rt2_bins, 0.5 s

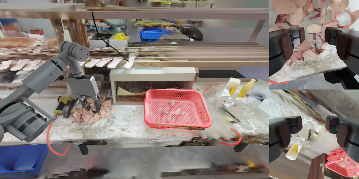R 420 -773 220, 37 -2 -93, -50 84 -21, 74. L 688 284 54, 10 -6 -99, -24 -97 3, 66. Base. Camera 56 3 701, 80 0 -60, 0 -100 1

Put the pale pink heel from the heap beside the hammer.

0 128 128 128 128 128 128 70 129 128 124 128 127 128 96 128 128 128
